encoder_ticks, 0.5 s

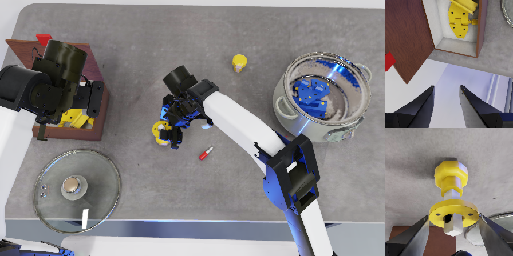R joints 41 129 111 -50 -22 135, 360 84 84, -1 50 -87, -100 1 2, 51. L joints -18 87 102 -82 -35 83, 331 304 307, 46 45 -77, -89 18 -42, 27. Camera 2 1 882, 41 0 -91, 1 -100 1
2513,3518,3315,1478,1798,3579,51,1848,3040,3207,1120,1653,2993,27

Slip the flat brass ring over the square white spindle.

2511,3527,3277,1528,1797,3576,11,1848,3040,3207,1120,1653,2993,27
